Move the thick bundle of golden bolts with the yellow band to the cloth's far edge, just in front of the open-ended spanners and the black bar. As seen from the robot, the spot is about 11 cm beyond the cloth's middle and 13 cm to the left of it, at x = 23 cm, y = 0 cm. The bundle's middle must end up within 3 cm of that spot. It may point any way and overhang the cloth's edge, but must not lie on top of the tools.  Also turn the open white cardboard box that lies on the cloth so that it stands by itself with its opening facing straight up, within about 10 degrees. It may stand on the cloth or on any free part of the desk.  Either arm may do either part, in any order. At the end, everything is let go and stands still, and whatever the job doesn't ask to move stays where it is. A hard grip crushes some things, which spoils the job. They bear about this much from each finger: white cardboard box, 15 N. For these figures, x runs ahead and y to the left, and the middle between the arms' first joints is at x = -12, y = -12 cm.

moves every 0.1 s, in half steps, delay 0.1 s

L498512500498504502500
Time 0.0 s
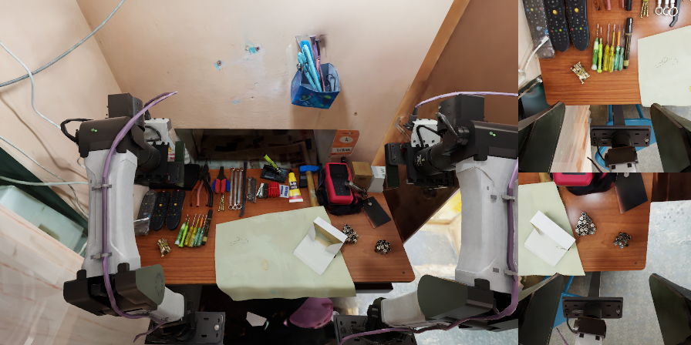C551 R587631343501587549600499499087 L435633347503588547600499497087

L496524497496508501500
L493550494491518504500
L489566494493526507500
L493544496499522506500
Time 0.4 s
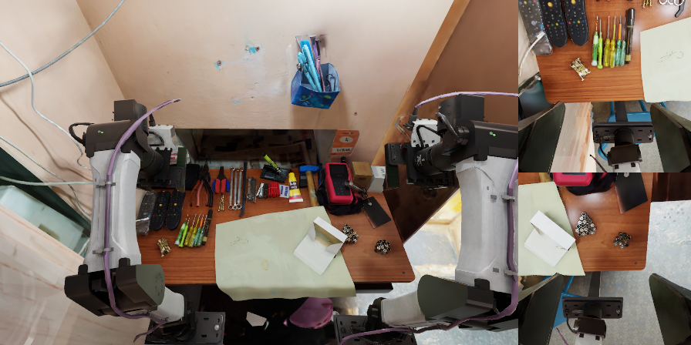C551 R587631343501587549600499499087 L434640346503592540600499493087

L492540498501526504500
L493542503503530505500
L493558496499534504500
L493568496495536505500
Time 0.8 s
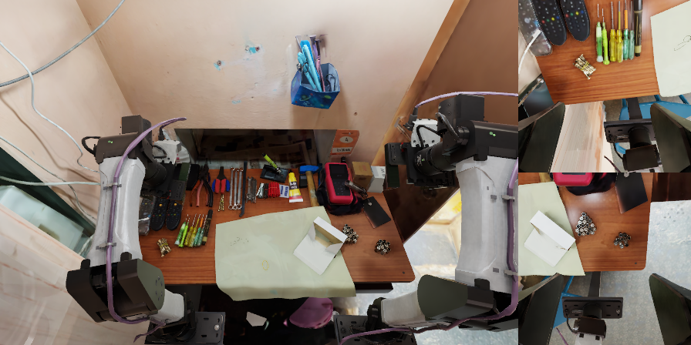C551 R587631343501587549600499499087 L432651344505594533598502482087

L492570500497538505500
L491566502499536506500
L489568502497538504500
L489568502497538504500
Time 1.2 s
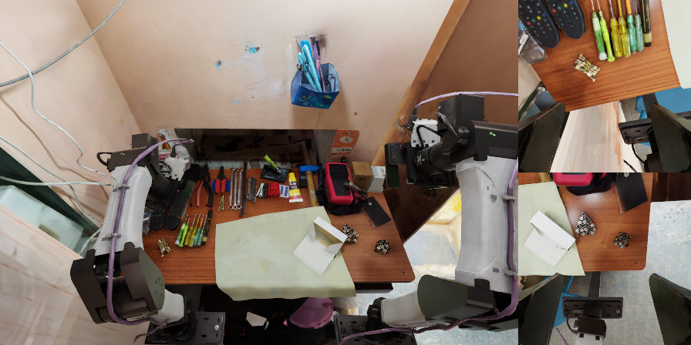C551 R587631343501587549600499499087 L430664342506597525594502467087

L489570502495536503500
L492576500493538505500
L489582502489538504500
L487582502489536504500
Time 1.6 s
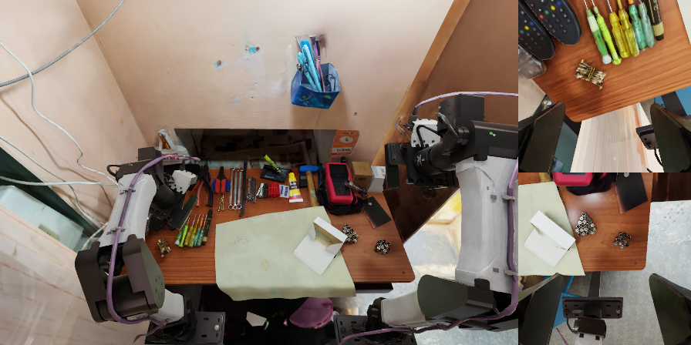C551 R587631343501587549600499499087 L428676341507598519587503451087

L476580495487536505500
L467572489488536508500
L464562487488534508500
L463546482488532508500
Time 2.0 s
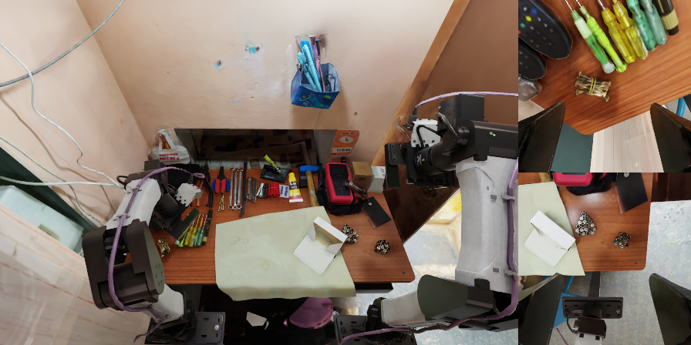C551 R587631343501587549600499499087 L426688340508599511578500438087

L465532483489528506500
L467522481491524506500
L474518478489520504500
L480518478489516504500
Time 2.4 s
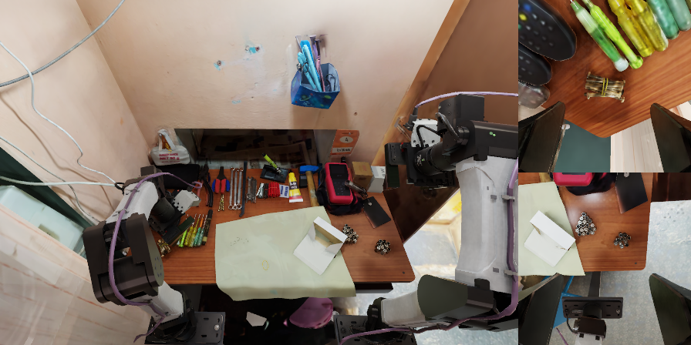C551 R587631343501587549600499499087 L420693339506599508571502429087

L487514481489512502500
L488512479489510502500
L486510479489510502500
L482510476487510502500
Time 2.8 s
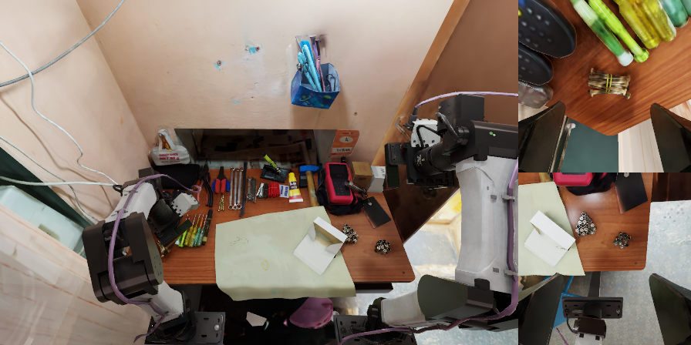C551 R587631343501587549600499499087 L418694339504600507567502426087

L483510474488510500500
L491510476488508500500
L496508479490506500500
L502506480490504498500
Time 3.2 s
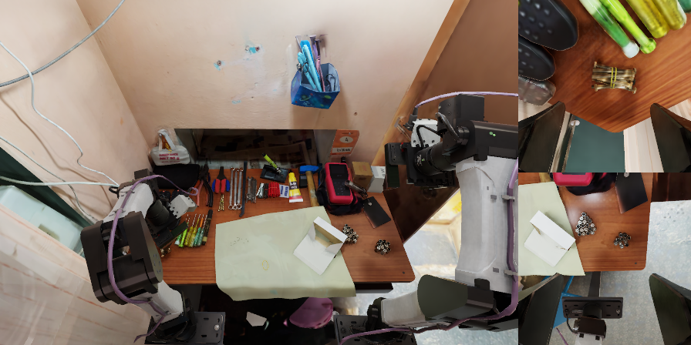C551 R587631343501587549600499499087 L415694338503600506565502424087

L502506480490504498500
L504506480490502498500
L504506480490502498500
L504506480490502498500
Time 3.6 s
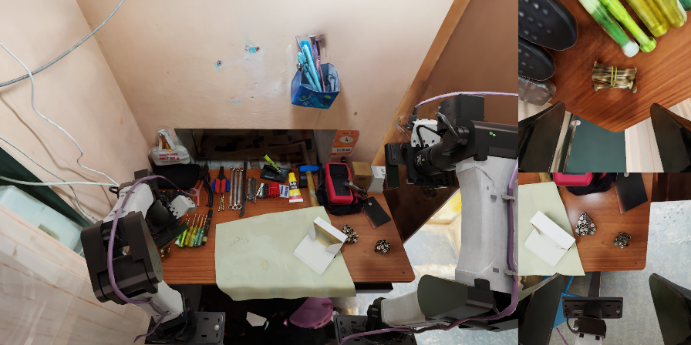C551 R587631343501587549600499499087 L415694338503600506564502423087

L504506482490502498500
L503504484492500498500
L503502486494500499500
L502500490
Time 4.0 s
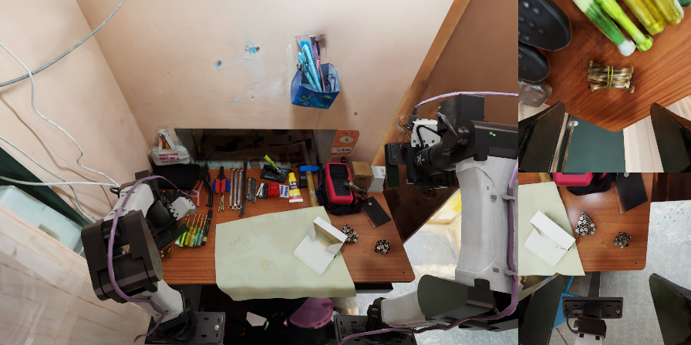C551 R587631343501587549600499499087 L415695337503600503563500423087

L501498494
hold
hold
hold
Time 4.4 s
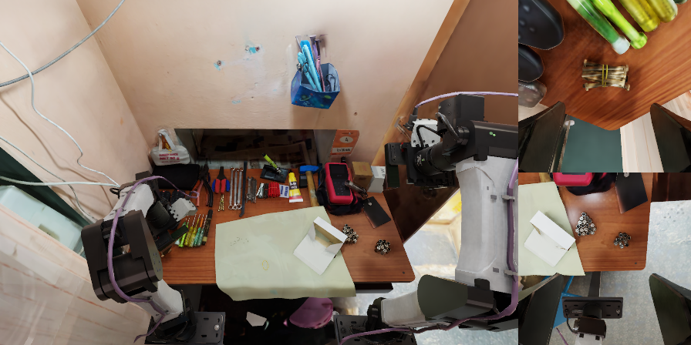C551 R587631343501587549600499499087 L416695335504600501563498423087

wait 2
L502516502
L503532505500504500500
L503548507
L499556516506502501500
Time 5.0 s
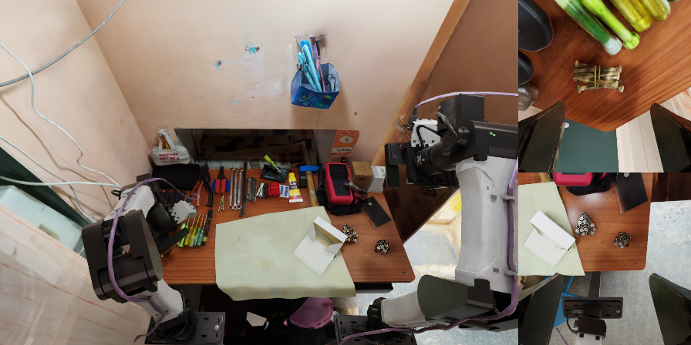C551 R587631343501587549600499499087 L417698333505600498563495423087

L493556523510502502500
L492550529512502502500
L496538530512502502500
L502536523508502500500
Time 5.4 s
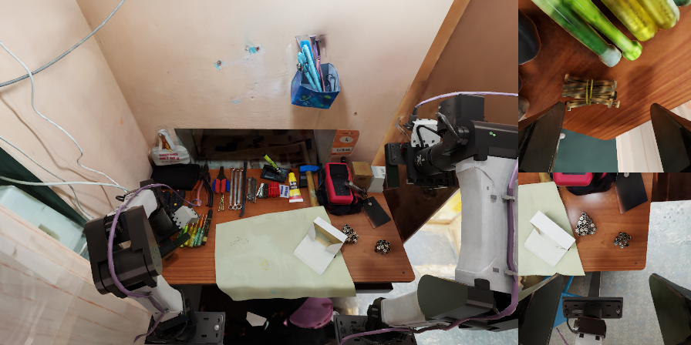C551 R587631343501587549600499499087 L416703333503600497563496422087

L505536517507502497500
L509534514505502495500
L512534513504502493460
L514534511504502493460
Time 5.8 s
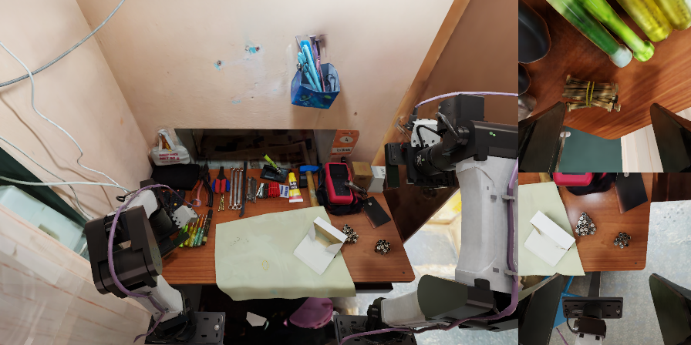C551 R587631343501587549600499499087 L414703334500600500563500422079

L517532507502500490472
L523532498498500487493
L521532498498500487494
L521532498498500487495
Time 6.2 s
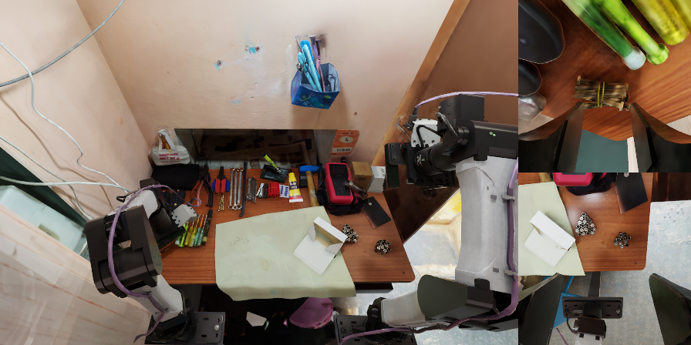C551 R587631343501587549600499499087 L413703336498600502562503422047

L521532498498500487500
L523532498498500487500
L523520498498500487506
L523508498498500487500
L521482498498500487500
L521456498498500487500
L520440500498500487500
L513426507502500492514
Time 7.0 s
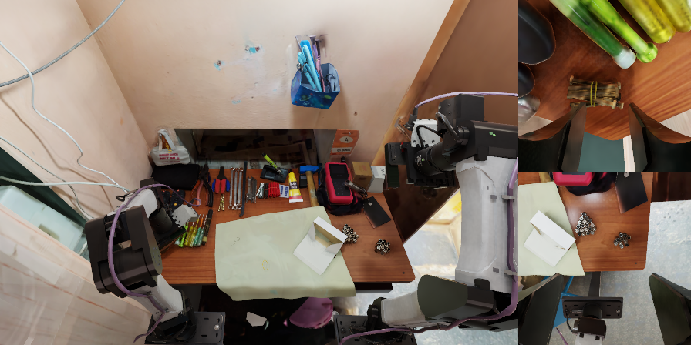C551 R587631343501587549600499499087 L415702334501600499562499422042

L508438512507500497500
L506452509507500497495
L504464509508500500486
L504468513508500500491
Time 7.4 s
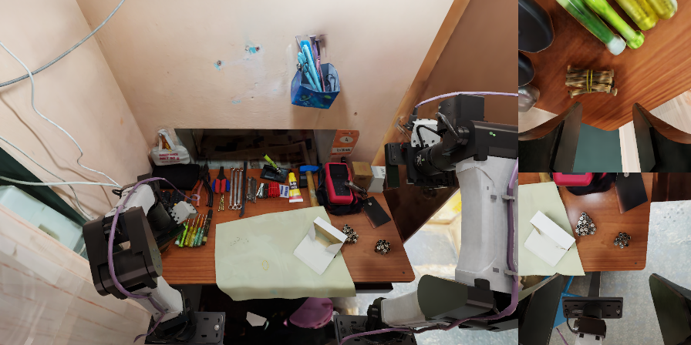C551 R587631343501587549600499499087 L415698334504600497562495422047

L502468519510500500500
L500468518512500500500
L499472516512500500500
L500482510508500500500
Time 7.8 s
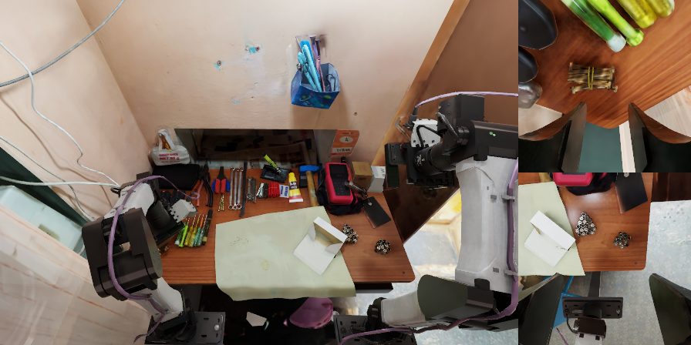C551 R587631343501587549600499499087 L416695335504600499562497422042

L501494504
hold
hold
hold
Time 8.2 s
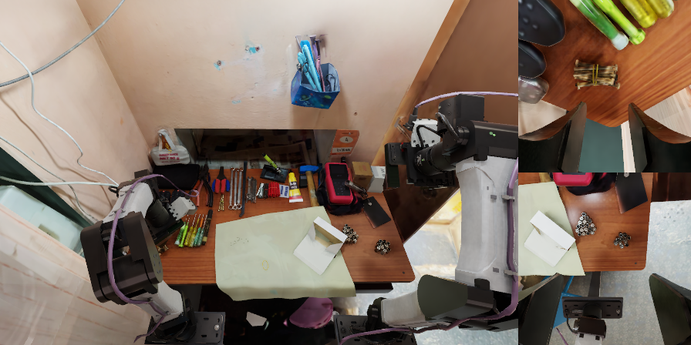C551 R587631343501587549600499499087 L416693336504600501562499422042

L491510506500502500535
L482518511500504502535
L482528511500502502521
L485536511
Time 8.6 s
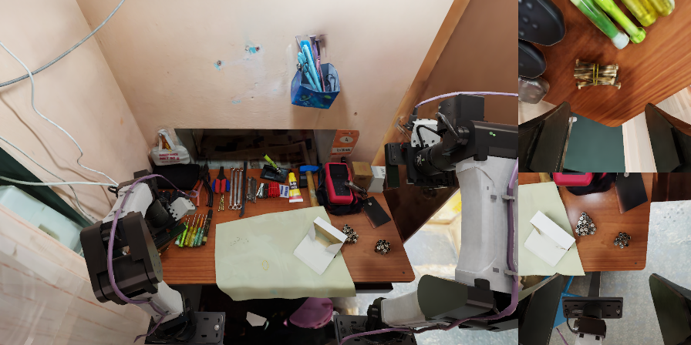C551 R587631343501587549600499499087 L415694335504600501562498421077

L489534512
L490532510
L493538507
L493548503
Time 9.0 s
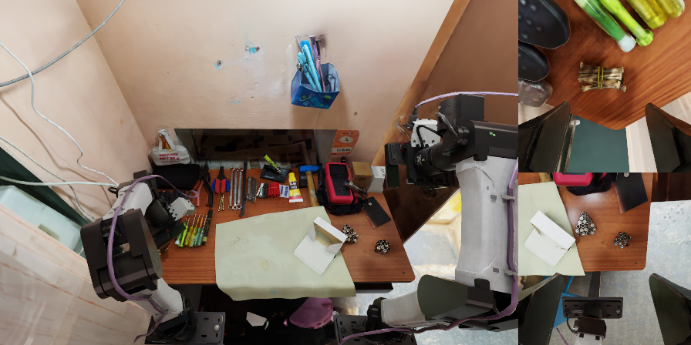C551 R587631343501587549600499499087 L414695337504600502561499421077

L494554501
L494554501
L493548503
L493538505
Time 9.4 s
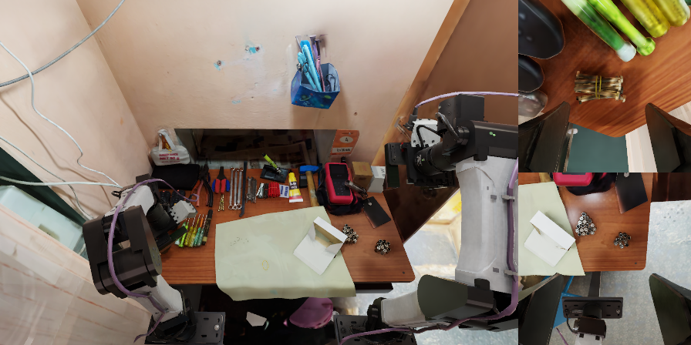C551 R587631343501587549600499499087 L415700336504600501561498421077

L493538505
L493538503
L494542499
L494540499
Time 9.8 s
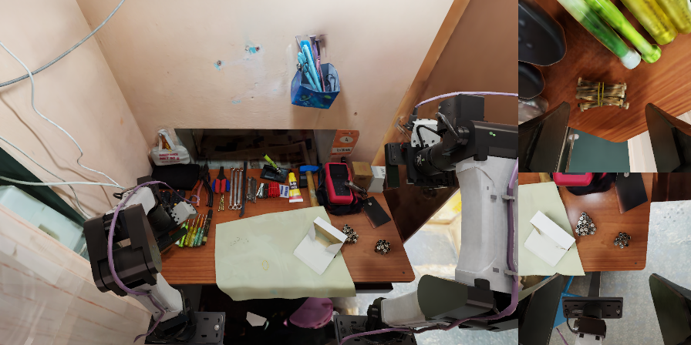C551 R587631343501587549600499499087 L414702337504600502561499421077

L494536501
L494532501
L494530499
L496528497
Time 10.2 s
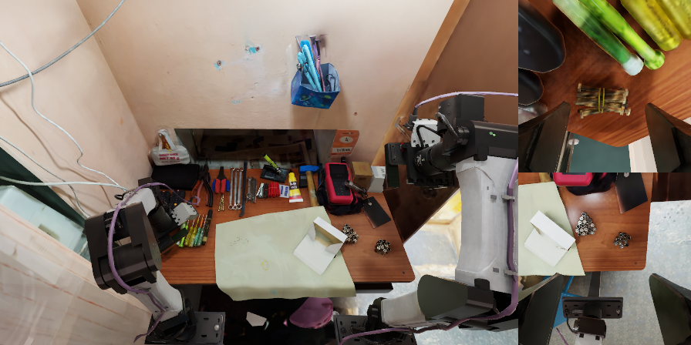C551 R587631343501587549600499499087 L414704337504600502561499421077

L496526497
L496526497
L497526495
L497520495
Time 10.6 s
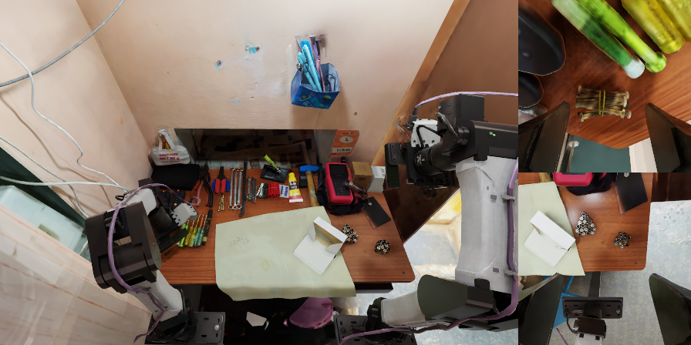C551 R587631343501587549600499499087 L414705337504600502561499421077

L494510499
L493504503
L496502501
hold
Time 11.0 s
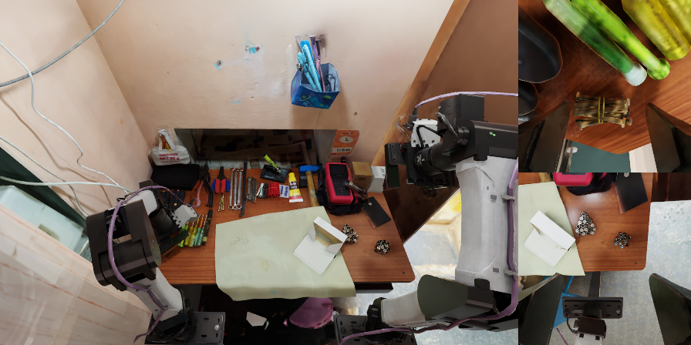C551 R587631343501587549600499499087 L414707337504600502561499421077

hold
hold
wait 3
L500500498498502500460
L500500498498500500460
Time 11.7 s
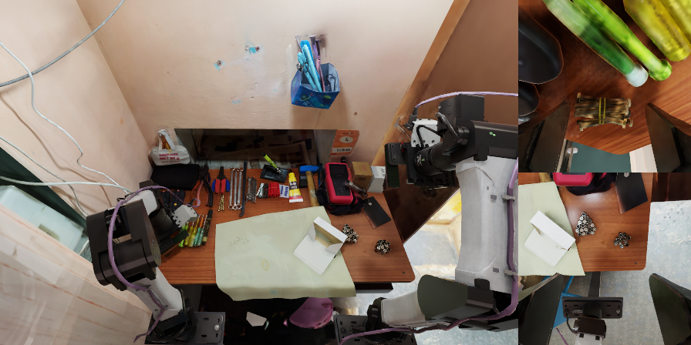C551 R587631343501587549600499499087 L414707337504600502561499421069

L501500496498500500460
L501500496498500498460
L503500496498500498460
L501500496498500500460
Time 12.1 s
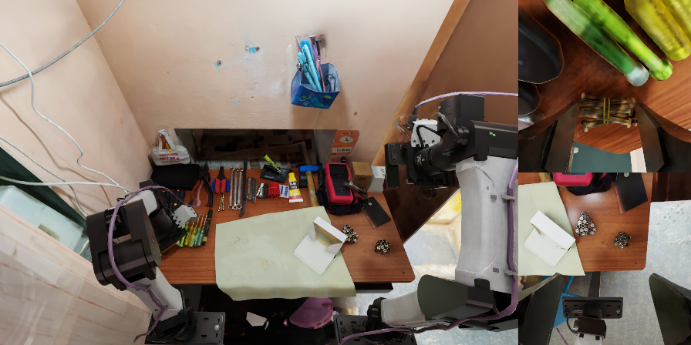C551 R587631343501587549600499499087 L414707337503600502561499421060

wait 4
L500486498
L500474498
L513446496
L522420502
L531410510
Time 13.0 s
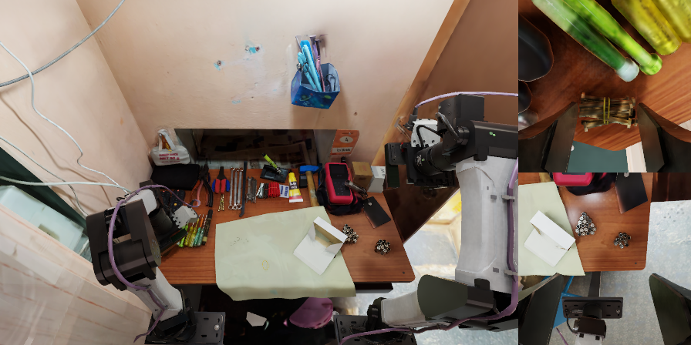C551 R587631343501587549600499499087 L415706335505600498561495421060

L539410510508498502490
L532434504508496502490
L518456500506494501490
L508468502506494501490
